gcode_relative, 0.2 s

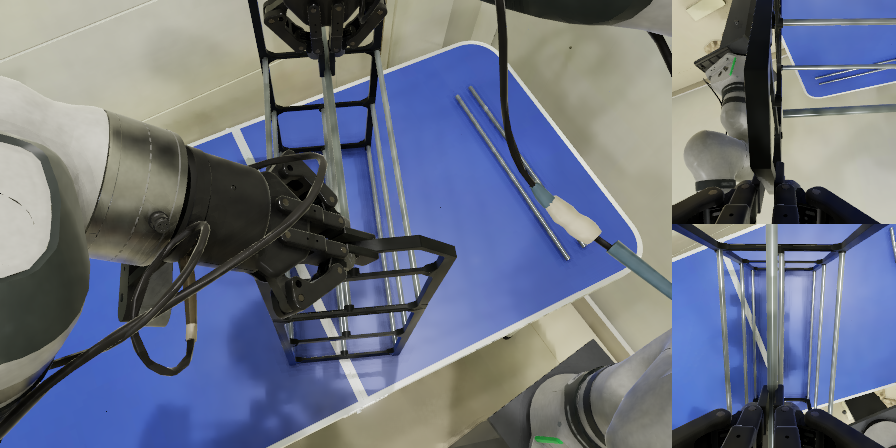R 512 -182 424, -7 4 -100, -46 -89 0, 8. L 277 -65 494, -35 -67 -65, 88 -47 1, 13. Camera 143 47 918, 35 -23 -91, -55 -84 0

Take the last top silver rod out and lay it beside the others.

T1 G91 G1 X-12.1 Y6.6 Z1.4 A0.0 B0.0 C0.0 S0.5
T2 G91 G1 X0.0 Y0.0 Z0.0 A0.0 B0.0 C0.0 S0.0
